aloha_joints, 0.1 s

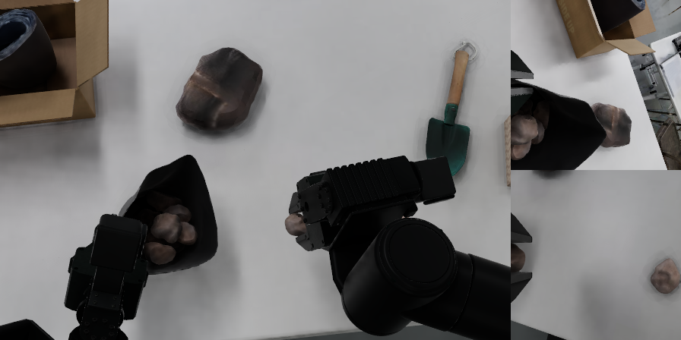R joints -52 -28 72 -106 -157 -57 -72, 440 -34 141, 9 23 -97, -97 -20 -14, 29. L joints 2 31 -15 -134 43 67 39, 435 198 153, 76 1 -65, -19 -95 -23, 9. Camera 217 37 1031, 31 -1 -95, -4 -100 0
[0.035, 0.533, -0.260, -2.337, 0.758, 1.168, 0.673, 0.08, -0.909, -0.486, 1.249, -1.849, -2.738, -0.990, -1.261, 0.28]

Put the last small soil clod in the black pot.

[0.035, 0.533, -0.260, -2.337, 0.758, 1.168, 0.673, 0.00, -0.922, -0.452, 1.256, -1.841, -2.733, -0.969, -1.252, 0.00]
